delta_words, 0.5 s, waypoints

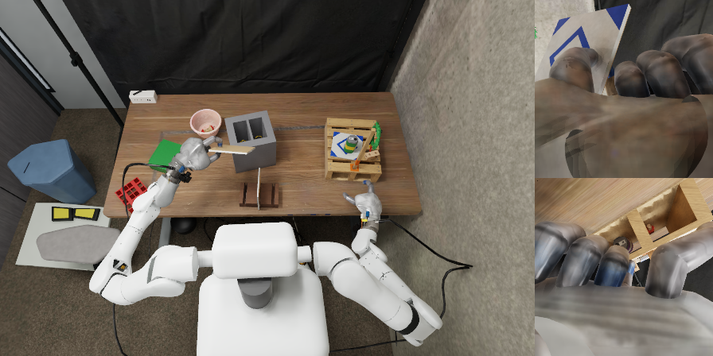R 368 1261 592, -47 53 70, -86 -12 -49, 95, tips -57 -118 216, -67 -232 217, -19 -163 137, 1 -167 131, 22 -172 125. L -184 1002 652, 82 44 37, -3 -62 78, 4, tips -37 154 210, -38 182 214, -11 152 136, 10 155 132, 31 158 127. Camera 1350, -1 89 46, 100 1 0

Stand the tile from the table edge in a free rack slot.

R right 0 tipaway 0t500500500i500500500r500500500 L right 23 down 48 near 11 tipaway 17 cw 11 tipleft 28 close 4i500500500
